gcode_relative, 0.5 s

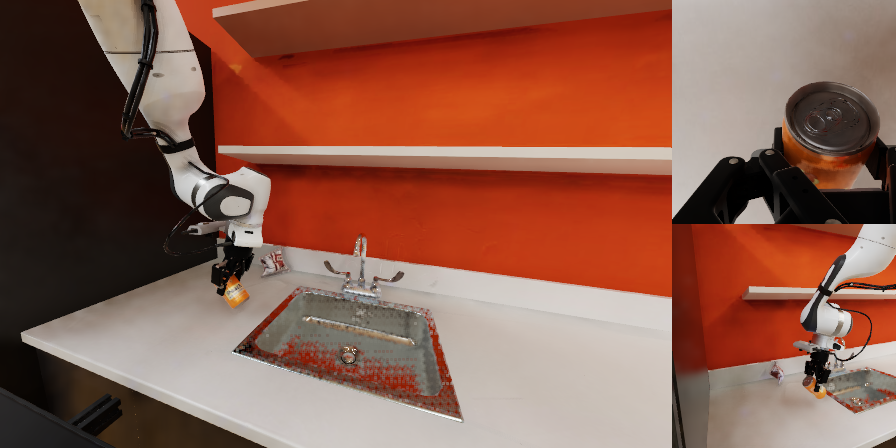R 493 110 197, -1 29 -96, 100 1 -1, 57. Camera 12 -326 498, 95 25 -17, 26 -97 5

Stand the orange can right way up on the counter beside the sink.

G91 G1 X-0.4 Y-11.0 Z1.6 A20.3 B0.1 C-0.3 S16.8
